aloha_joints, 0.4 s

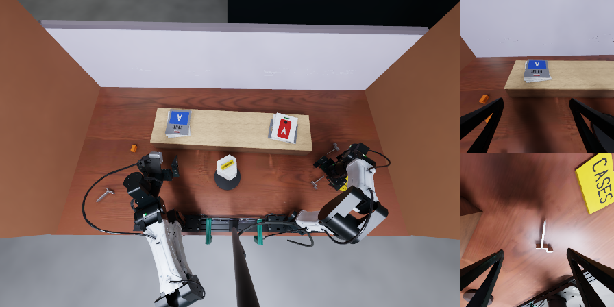R joints -38 90 59 -56 -3 13, 220 -413 75, 6 2 -100, -78 -63 -6, 98. L joints 30 29 25 -20 27 12, 249 292 207, 93 -4 -37, -4 -100 0, 98. Camera 23 32 896, 34 -1 -94, 1 -100 1
[0.519, 0.510, 0.431, -0.357, 0.476, 0.210, 1.00, -0.656, 1.578, 1.029, -0.983, -0.049, 0.231, 0.99]

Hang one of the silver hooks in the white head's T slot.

[0.519, 0.510, 0.431, -0.357, 0.476, 0.210, 0.99, -0.677, 1.611, 1.052, -1.018, -0.001, 0.288, 1.00]
